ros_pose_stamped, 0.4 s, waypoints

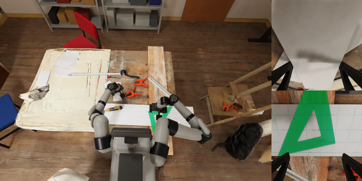R 309 -187 151, -1 0 -100, 2 100 0, 89. L 564 189 21, 19 19 -96, -69 72 1, 81. Camera -192 -17 1304, 52 1 -86, 3 -100 1
right_pose: {position: {x: 0.3091, y: -0.1874, z: 0.1513}, orientation: {x: -0.011, y: -1.000, z: 0.001, w: 0.004}}
right_gripper: {position: 0.0891}
left_pose: {position: {x: 0.5644, y: 0.1888, z: 0.0213}, orientation: {x: -0.369, y: 0.920, z: 0.053, w: 0.123}}
left_gripper: {position: 0.0812}

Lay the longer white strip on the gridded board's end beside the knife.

left_pose: {position: {x: 0.5697, y: 0.1904, z: 0.0509}, orientation: {x: -0.370, y: 0.918, z: 0.049, w: 0.135}}
left_gripper: {position: 0.0404}
